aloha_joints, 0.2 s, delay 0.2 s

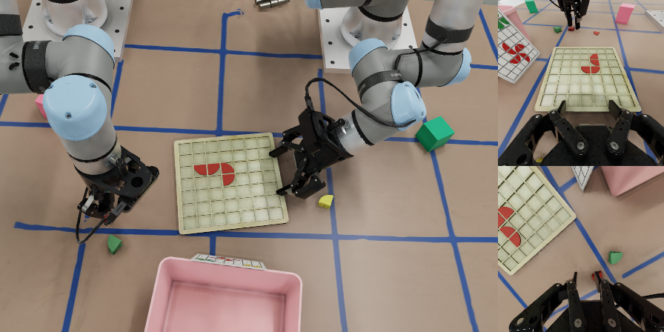R joints 96 -70 115 -136 -90 -52, 508 -190 33, -1 0 -100, 85 -53 -1, 40. L joints -81 -113 -140 -17 45 90, 421 117 10, 9 -70 -71, -99 -14 0, 89. Camera 866 10 817, -50 6 -87, 0 100 7
[-1.418, -1.970, -2.446, -0.290, 0.789, 1.575, 1.00, 1.673, -1.224, 2.011, -2.378, -1.577, -0.911, 0.45]

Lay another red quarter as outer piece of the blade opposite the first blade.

[-1.418, -1.970, -2.446, -0.290, 0.789, 1.575, 1.00, 1.620, -1.217, 2.009, -2.388, -1.578, -0.742, 0.44]
